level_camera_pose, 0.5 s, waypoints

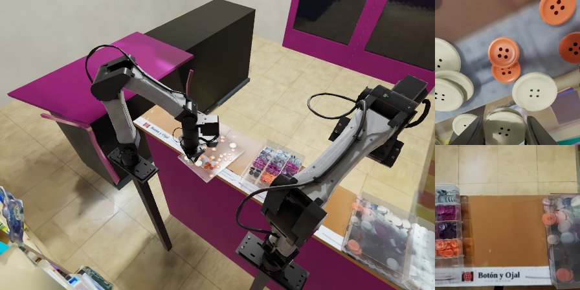R 368 504 420, 29 87 39, 80 0 -60, 98. L -95 799 612, -2 100 1, 48 2 -88, 27. Camera 827, 0 76 65, 100 0 0
R592626355529587539580500440098 L476700403498600501548502412027

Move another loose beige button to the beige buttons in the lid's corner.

L475701402497600500547501412023
